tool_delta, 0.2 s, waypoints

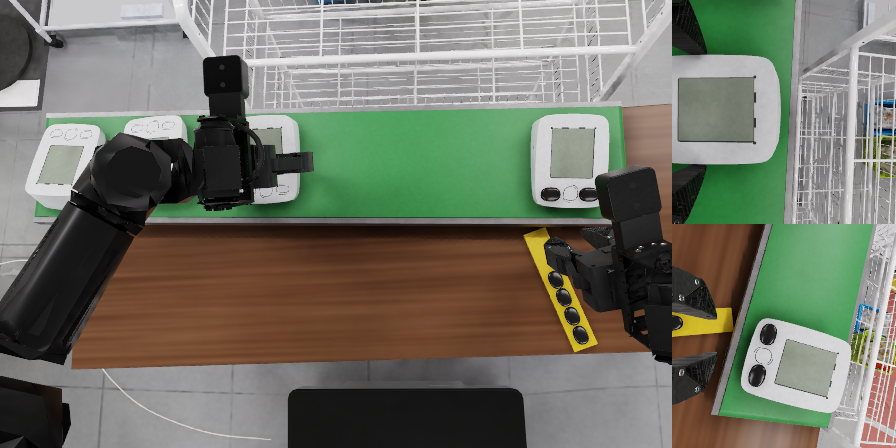R 221 784 124, -11 90 43, 97 0 25, 34. L -200 816 252, 0 95 31, 100 -1 2, 98. Camera 905, -12 98 19, 99 12 0

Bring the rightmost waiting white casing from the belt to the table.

R458488506504502492496 L507498499501500500499
